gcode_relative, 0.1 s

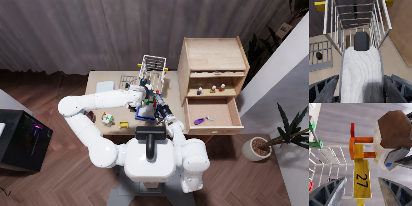R 435 -32 250, 86 50 13, -17 4 98, 48. L 437 39 313, 61 -17 -77, -27 -96 0, 60. Camera -173 -10 1274, 48 -1 -88, 1 -100 1

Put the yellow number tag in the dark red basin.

T1 G91 G1 X0.4 Y-0.1 Z-0.1 A0.0 B0.0 C0.0 S4.9
T2 G91 G1 X0.0 Y0.0 Z0.0 A0.0 B0.0 C0.0 S18.9
